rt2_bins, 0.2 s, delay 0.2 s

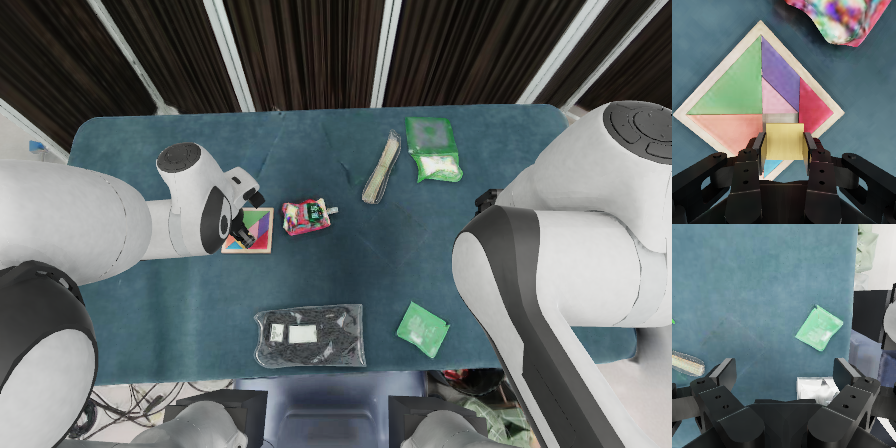R 328 -239 300, 0 1 -100, -100 -4 0, 85. L 428 215 39, -6 -7 -100, -67 -73 10, 31. Camera 160 -13 851, 36 1 -93, 4 -100 1

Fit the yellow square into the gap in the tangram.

0 128 128 128 128 128 128 0 129 128 126 128 128 128 255
